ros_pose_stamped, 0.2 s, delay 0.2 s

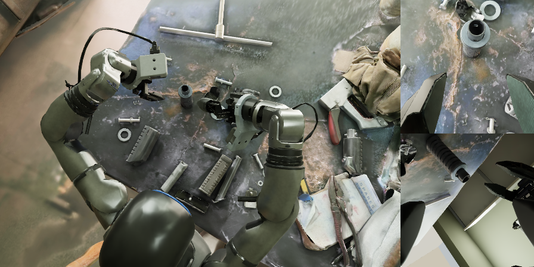R 316 55 182, 0 75 -66, -61 52 60, 82. L 297 197 138, 33 -46 -82, -81 -59 1, 55. Camera 97 -35 857, 20 12 -97, 51 -86 0
right_pose: {position: {x: 0.3155, y: 0.0547, z: 0.1819}, orientation: {x: -0.293, y: 0.863, z: 0.390, w: 0.133}}
right_gripper: {position: 0.0818}
left_pose: {position: {x: 0.2965, y: 0.1974, z: 0.1379}, orientation: {x: 0.852, y: -0.431, z: 0.262, w: 0.139}}
left_gripper: {position: 0.0554}

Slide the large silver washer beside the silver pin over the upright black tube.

right_pose: {position: {x: 0.3155, y: 0.0548, z: 0.1820}, orientation: {x: -0.293, y: 0.863, z: 0.391, w: 0.132}}
left_pose: {position: {x: 0.2924, y: 0.2022, z: 0.1400}, orientation: {x: 0.851, y: -0.435, z: 0.259, w: 0.139}}
left_gripper: {position: 0.0556}
